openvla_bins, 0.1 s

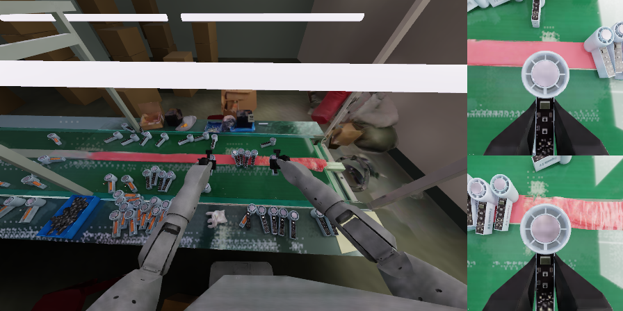R 297 72 967, 2 16 99, 100 1 -2, 24. L -169 72 973, 2 10 99, 100 1 -2, 24. Base. Camera 915, 0 -65 -76

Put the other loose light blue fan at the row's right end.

128 128 128 128 128 128 0 128 128 128 128 128 128 0 132 128 128
